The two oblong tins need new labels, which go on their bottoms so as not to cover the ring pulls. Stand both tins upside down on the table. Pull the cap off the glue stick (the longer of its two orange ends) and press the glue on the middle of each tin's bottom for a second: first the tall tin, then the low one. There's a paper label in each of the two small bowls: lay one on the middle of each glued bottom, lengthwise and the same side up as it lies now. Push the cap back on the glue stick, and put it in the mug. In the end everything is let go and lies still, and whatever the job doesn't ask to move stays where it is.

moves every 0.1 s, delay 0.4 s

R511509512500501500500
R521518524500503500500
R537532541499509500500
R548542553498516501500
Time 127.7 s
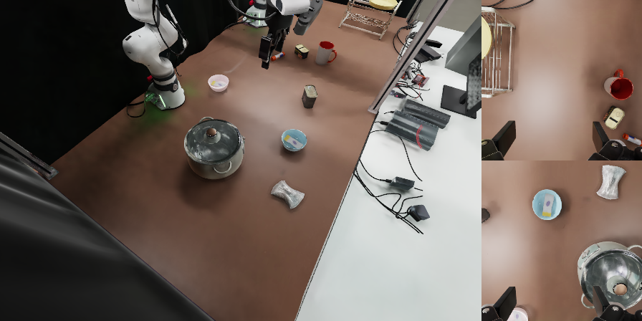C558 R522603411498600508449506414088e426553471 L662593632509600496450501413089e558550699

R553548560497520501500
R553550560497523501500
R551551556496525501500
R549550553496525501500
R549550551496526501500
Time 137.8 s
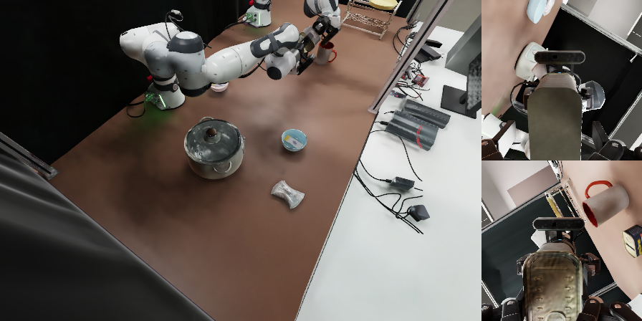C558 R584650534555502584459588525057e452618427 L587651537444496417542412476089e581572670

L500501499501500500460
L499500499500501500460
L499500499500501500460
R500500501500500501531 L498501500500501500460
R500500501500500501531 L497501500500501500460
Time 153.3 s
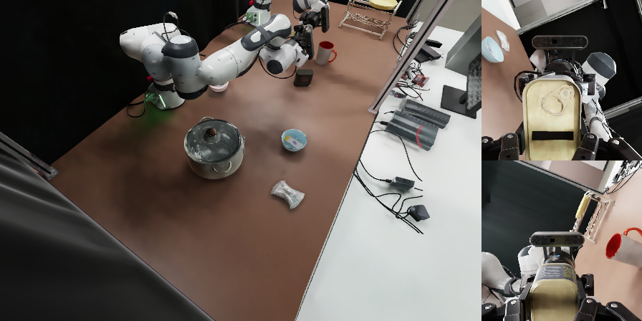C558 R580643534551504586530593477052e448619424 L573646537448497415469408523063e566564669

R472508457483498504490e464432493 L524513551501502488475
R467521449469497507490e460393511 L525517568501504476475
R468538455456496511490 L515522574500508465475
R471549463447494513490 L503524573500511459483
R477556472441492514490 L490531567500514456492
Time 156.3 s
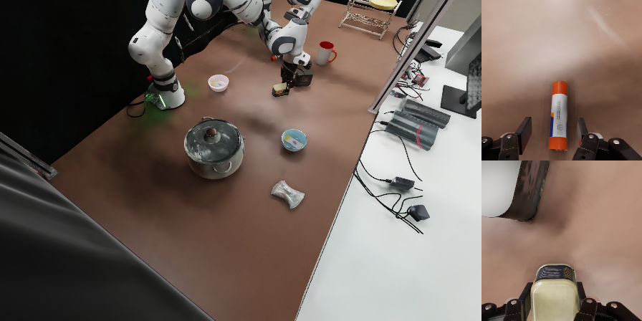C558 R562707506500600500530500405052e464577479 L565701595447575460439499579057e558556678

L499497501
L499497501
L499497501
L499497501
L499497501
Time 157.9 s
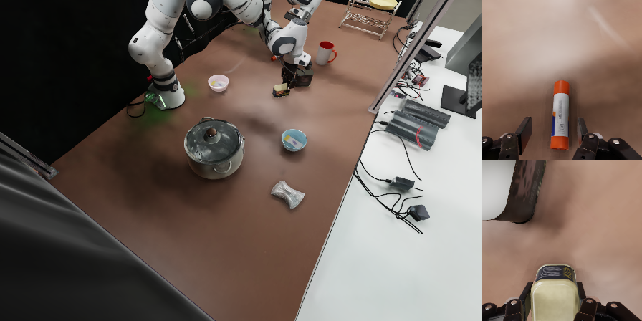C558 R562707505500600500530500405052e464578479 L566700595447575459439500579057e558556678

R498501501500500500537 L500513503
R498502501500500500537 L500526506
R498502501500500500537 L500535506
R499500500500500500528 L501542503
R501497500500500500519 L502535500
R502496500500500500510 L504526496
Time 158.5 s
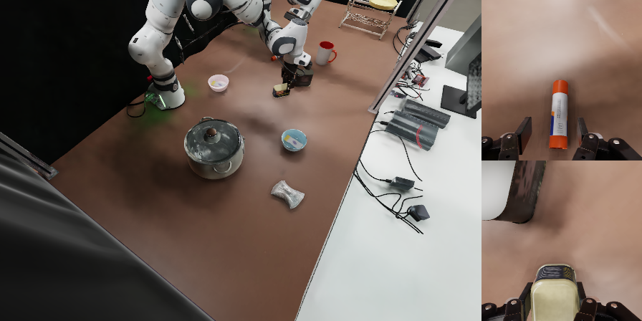C558 R562707506500600500530500405060e464578479 L566701596447574459438500579057e559557678

R502496500 L506517492
R502496500 L507511491
R502496500 L507509492
R501496501 L506509493
R501497501 L505509495500499498460
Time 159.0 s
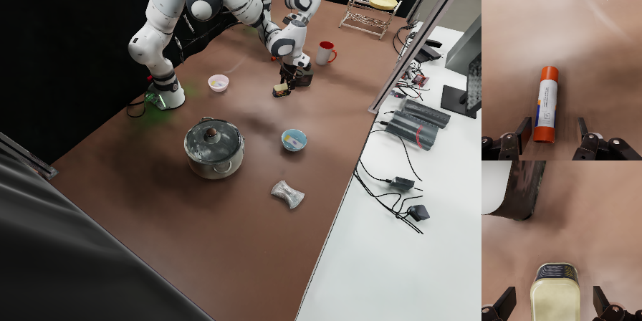C558 R561708506500600500530500405089e464578479 L564709599446574460439498579057e562560674

R499498501 L503508497500499499460
R499498500 L501505498500500500460
R498499499 L500502499500500500460
R498499499 L500500500500500500464
R498499499 L500498500500500500473
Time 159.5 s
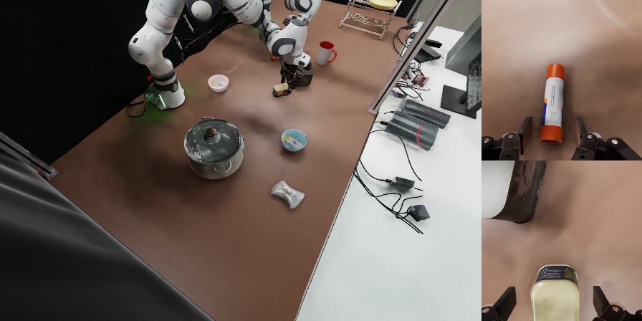C558 R562707506500600500530500405089e464578479 L566711597447574459438500579046e563561672

R498491499 L500483501502498502475
R498483499 L500467500504496503475
R498469501501498501468 L499460498513487510475
R497459502503496500468 L496457497521480516490
R495459512509490498472 L493460496528475521490
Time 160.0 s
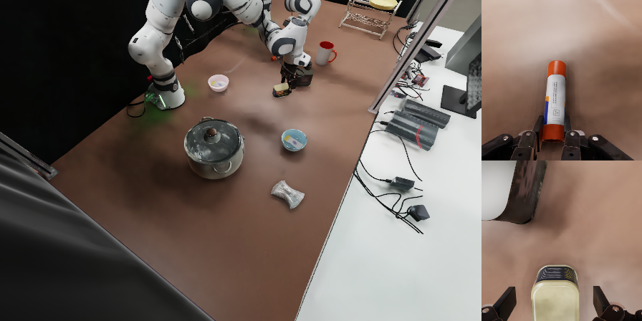C558 R562707506501600500530500405089e463577479 L566712597447574459438499579026e563561672

R492464519515484497482 L492466496531473523490
R487477526518480496492 L492471495533472523490
R485488530519478494500 L492475494535471522490
R487497534520477491500 L492477493536471521490
R490502537520478489500 L492478492537472520490
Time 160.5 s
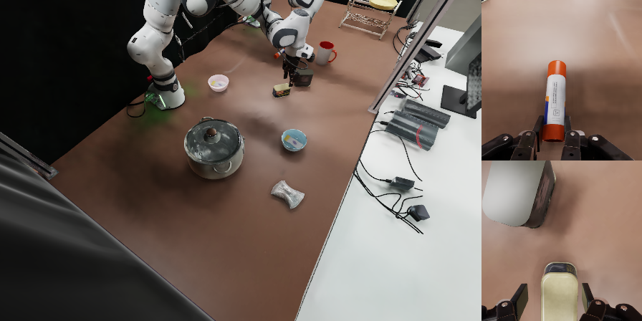C558 R564694509503600507536505407057e459573476 L566701593445575463423472557026e560558676

R492505538521479487500 L493480491538472520490
R495508540521479486500 L494482491539472519490
R497510540522480484500 L495485490540472518490
R499511540522481483500 L495487490541473517490
R500512540522482482500 L495488489541473515490
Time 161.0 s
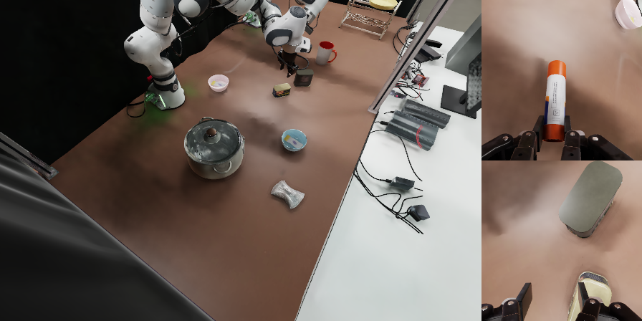C558 R559689521505595530562520424057e455572468 L564693587439573471422438506026e560558675

R501512540522482481500 L496489488542474514490
R502512540523483480500 L497490488543474513490
R504513540523484480500 L498490488543474512490
R505513539522486479500 L498492488544475510490
R507514539522487478500 L499493488544475509490
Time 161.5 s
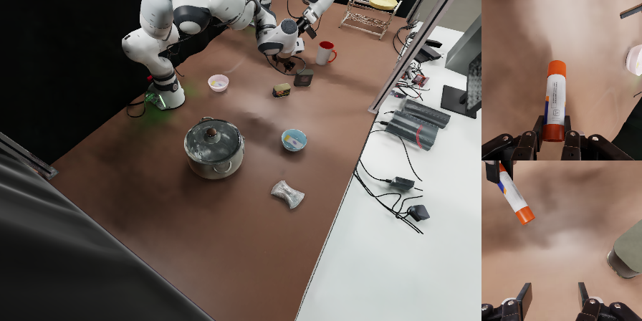C558 R556692535510584553583522449057e457580456 L562687581433571480445434449026e561560671

R508516540520489478500 L499496487544476508490
R509517541519491480500 L499498486544477507490
R512519538514495485500 L500508489538482505490
R515519535510499490500 L502518492532486503490
R516517528506501494500 L503526498522493501490
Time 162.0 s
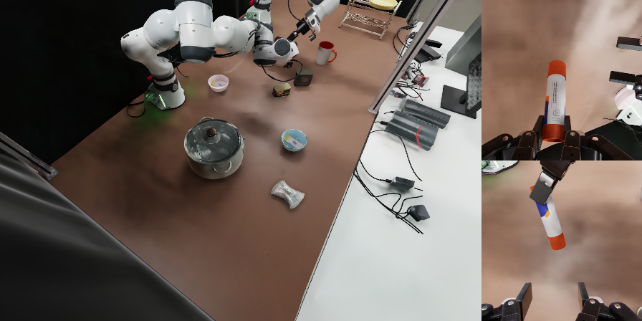C558 R555696548514567573596510473057e461598444 L560683573428568489480464409026e562566665

R516515523503501496500 L504530504515498500490
R514512515501502497500 L504521507510501499490
R513510508500502497500 L504510508507502499490
R511509503499502497500 L505501508506502498490
R509510501499502497500 L504497508505502498490
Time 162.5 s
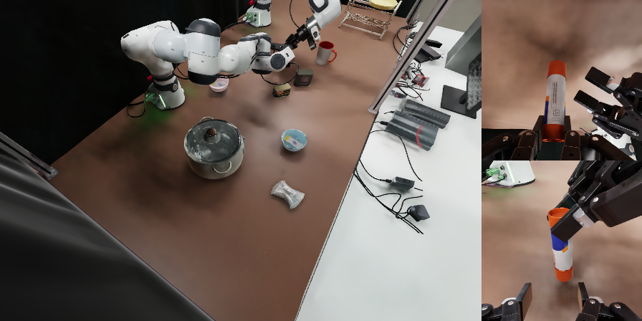C558 R555701559516556581598503479057e464614440 L559689568425566495501494400026e564573657

R508510501499502497500 L504498509505502498490
R507510501499502497500 L503498510505502498490
R506510501 L502498509504502499490
R504509501 L501498506503502499490
R502506501 L500498504
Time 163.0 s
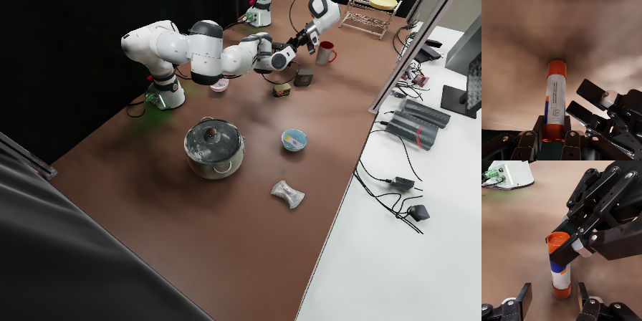C558 R557701561517556581598502479057e466616442 L559693567425566497501497400026e565576654

R501502500 L500498502
hold
R500499499
hold
hold
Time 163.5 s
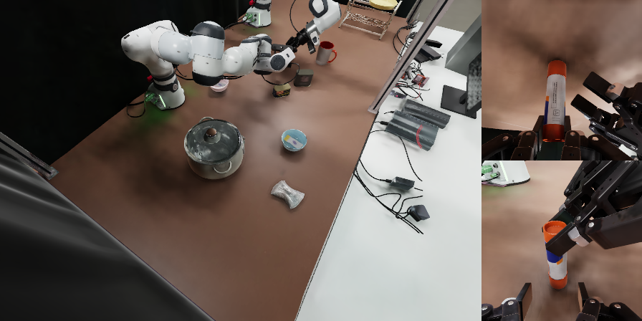C558 R559704562519556581597500477057e467618443 L560692569426567501499501400026e564576654

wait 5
R501507510
R504515520
R506520527
R509523531
R509518523
R508512513
R507506504
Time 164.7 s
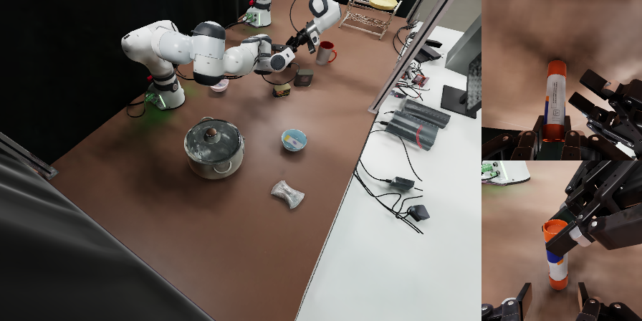C558 R559706565518557580598500478057e469619446 L560692569426567501499501400026e564576654

R506503499
R504503498
R502503499
R501503500
hold
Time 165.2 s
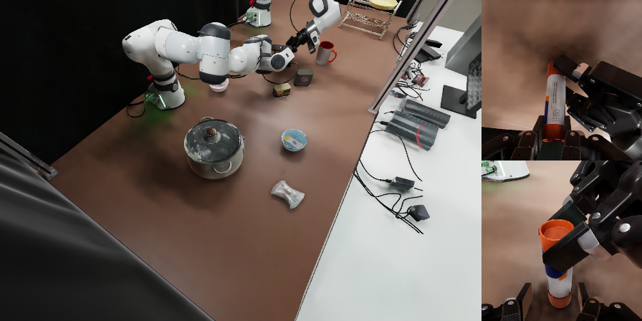C558 R560710571518557580598499478057e472622451 L560692569426567501499501400026e564576654

R500501501501500501460
R500500501501500501460
R500499500501500500460
R500498500500500500460
R500498500500500500466
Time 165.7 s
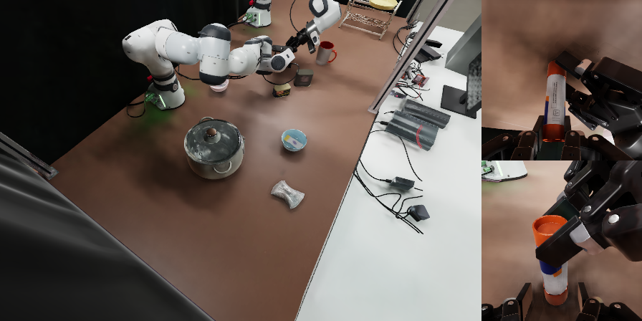C558 R561711570519556581597500477054e472623451 L560692569426567501499501400026e564576654

R500498500500500500473
R500498500500500500474 L500489500
R500498500500500500474 L500478500
L500466500
L499457499
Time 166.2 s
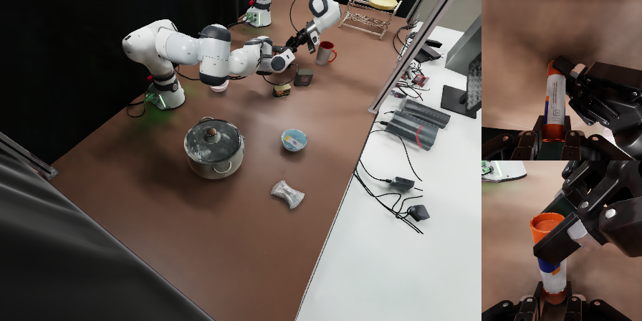C558 R561711570519556581597500477027e472623451 L560692570426567501499501400026e564575655

R497504498 L503443490500495500490
R496508497 L507433482500491500490
R497504499499499501531 L507450484500491500490
R498499502500499500531 L505471489500494500490
R498497503500499500530 L502491493501496501490
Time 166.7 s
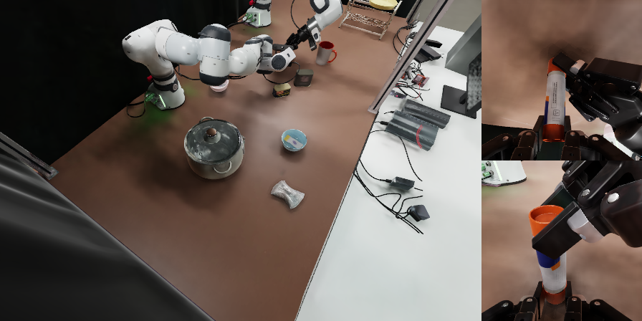C558 R562709571519555581597500477027e472623451 L560684570426567501499500400026e563572657

R498497503500499500521 L499503495502497502490
R496488489500499500512 L498506496502498502490
R494479475 L498505495
R478466456495495497500 L513488473501491501490
R462455440489490494500 L527470453500483501490
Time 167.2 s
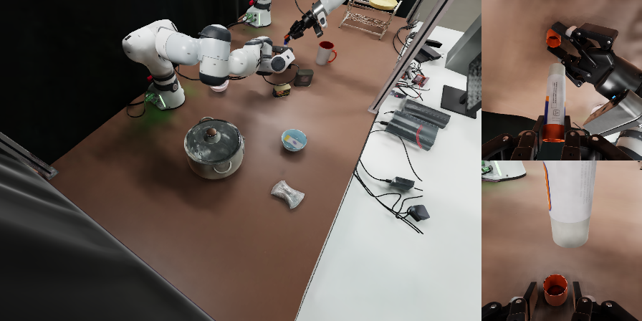C558 R561711570519556581597500477049e472623450 L563670567427568496505499400026e562567663

R438453435480481490500 L543461434499478500490
R420455435473475487500 L553461423499476499490
R406462441468470486500 L558474417499475500490
R400469445466467486500 L560487412499474501490
R397476447465465487500 L552513420499478501490
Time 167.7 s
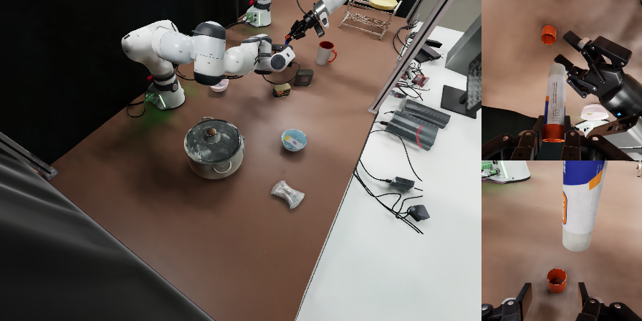C558 R557701559518558579598493483057e464612443 L567664559427567488518502402026e563569661

R398480446465464487500 L544532430499483501490
R400484446467464489500 L529541450499489500490
R401487446468463490500 L518542465499494500490
R403491448471462492500 L510527477499496500490
R406494451473461494500 L507512482498497499490
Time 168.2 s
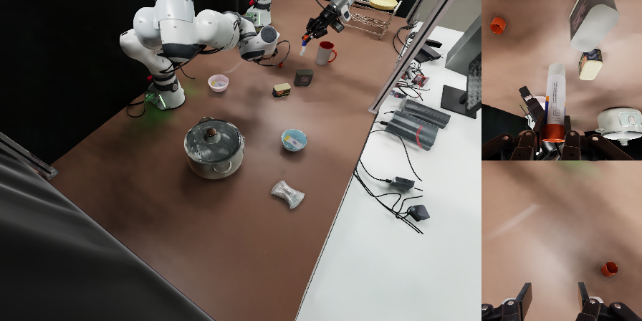C558 R524685544501580560593477529057e442583437 L585658534433566467546502411026e569578655

R410500455477460496500 L506500485497498499490
R413503460480460498500e450503483 L506495487497498499490
R432517470486469498500e470507484 L505496488498498499490
R449529480493478498500 L504498489
R474532490499488498500 L504500491
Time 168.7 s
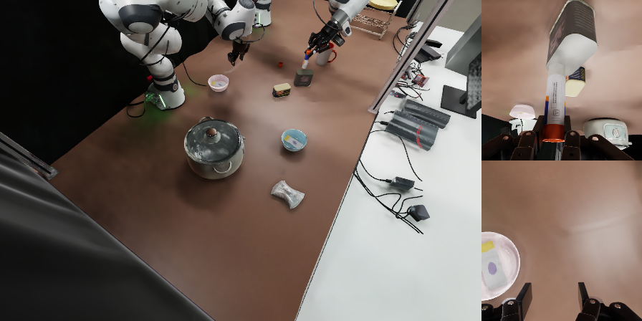C558 R485682528484596524565492576057e418565440 L588670529433566465549504413026e572588649

R491530496502493498500 L503502494
R506519501503497497500 L502502496
R512509503503498496500 L501502498
R514502505502498496500e506499502
R514499505502498495500
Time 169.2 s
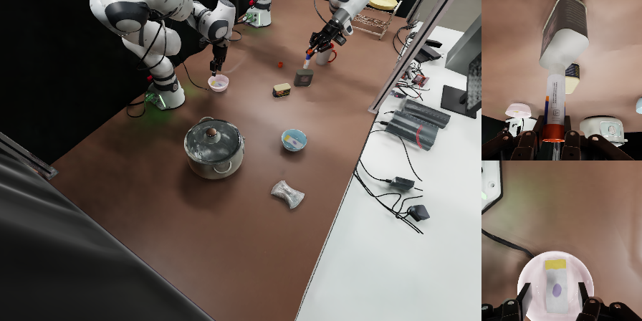C558 R461693519478597504541506591057e411564439 L589668526435566463551502414026e573589649

R514499505502499496500
R514498505503499496500
R512498504502500497500
R510498503
R506498502
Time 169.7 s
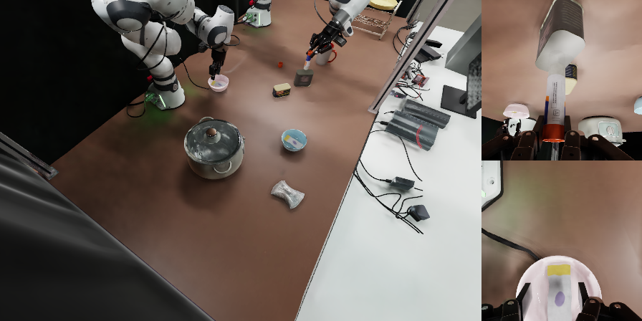C558 R461696519478597504540505591057e413564440 L589669525435566462551501414026e573590648

R503499501
hold
hold
hold
R502511494499499499500 L500509502
